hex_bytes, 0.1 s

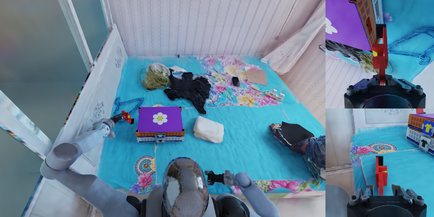R 240 1166 399, -86 46 23, 26 0 97, 40. L -316 946 808, 24 44 86, -93 35 8, 12. Camera 1236, 0 74 67, 100 0 0

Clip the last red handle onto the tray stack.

7F181084381C75580C99F8D880190E7A98777FDFFF
